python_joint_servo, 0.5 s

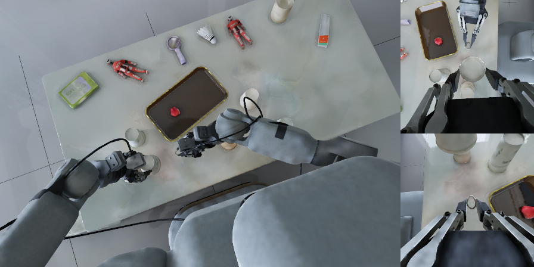R joints -51 66 -24 94 -10 -34 -43, 290 111 63, 5 58 -81, 100 -8 0, 23. L joints 43 -8 29 -118 -24 21 37, 270 228 175, 7 -41 -91, -98 -17 0, 55. Camera 121 85 1156, 19 -6 -98, -32 -95 0
right.servo_j([-0.883, 1.159, -0.415, 1.635, -0.176, -0.598, -0.743])
right.gripper.move(0.023)
left.servo_j([0.743, -0.137, 0.504, -2.051, -0.412, 0.369, 0.639])
left.gripper.move(0.055)

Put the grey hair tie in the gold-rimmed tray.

right.servo_j([-0.823, 1.148, -0.380, 1.567, -0.151, -0.540, -0.806])
right.gripper.move(0.020)
left.servo_j([0.743, -0.159, 0.505, -2.047, -0.404, 0.383, 0.639])
left.gripper.move(0.052)
